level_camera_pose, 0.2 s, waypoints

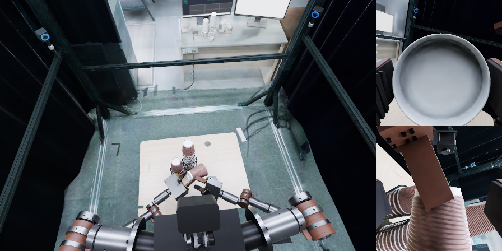R 20 1229 370, -89 8 45, 9 -93 35, 72. L -23 1244 415, 81 -13 57, 53 -25 -81, 65. Camera 1514, -2 85 53, 100 3 0
R505807343411508545509407535072 L494811354581487557553475419065

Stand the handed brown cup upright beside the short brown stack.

R502809348411509544508406534072 L494811354581487557553475419062
